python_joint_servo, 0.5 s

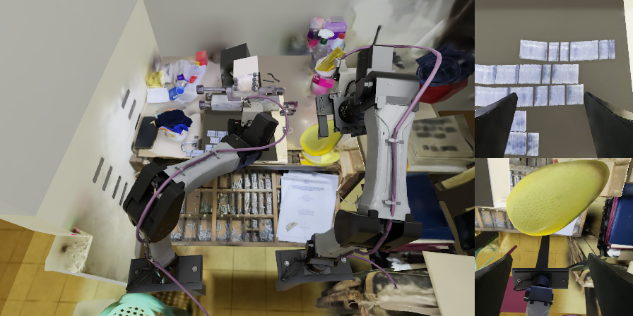R joints -10 86 111 -88 -5 -10, 273 -269 195, 47 0 -88, 2 -100 1, 87. L joints -46 103 77 -18 -37 -27, 383 -44 34, 83 -1 -55, -4 -100 -4, 78. Camera -118 6 745, 51 -2 -86, -5 -100 -1
right.servo_j([-0.178, 1.495, 1.945, -1.542, -0.086, -0.175])
right.gripper.move(0.087)
left.servo_j([-0.809, 1.794, 1.338, -0.306, -0.640, -0.467])
left.gripper.move(0.078)

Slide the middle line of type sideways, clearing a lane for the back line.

left.servo_j([-0.775, 1.802, 1.282, -0.312, -0.618, -0.440])
